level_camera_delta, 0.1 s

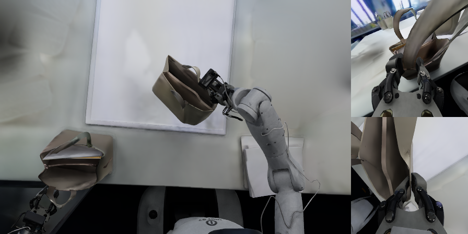R 179 1331 185, -49 81 31, 63 9 77, 3. L -415 1346 -194, 40 9 91, 88 25 -41, 31. Camera 1598, 4 100 6, 100 -4 0

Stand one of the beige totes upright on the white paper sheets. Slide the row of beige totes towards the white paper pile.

R499508501498499497517 L532500502500500499469
